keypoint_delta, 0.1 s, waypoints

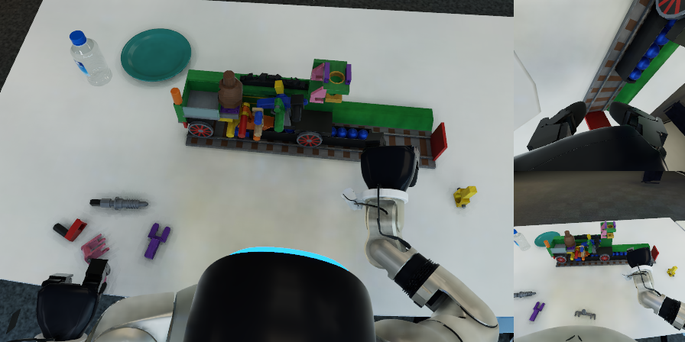R 246 620 328, 39 75 53, -32 -43 85, 30, tips -16 60 133, -16 97 130, -51 38 63. L -279 675 121, 1 78 62, 34 -59 74, 12, tips 3 70 124, 4 90 130, 43 37 57. Camera 699, 0 90 44, 100 0 0

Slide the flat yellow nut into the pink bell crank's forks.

R519508516537495437545511460t500501500i500500500 L499500500497508489506493508i500500500m500500500
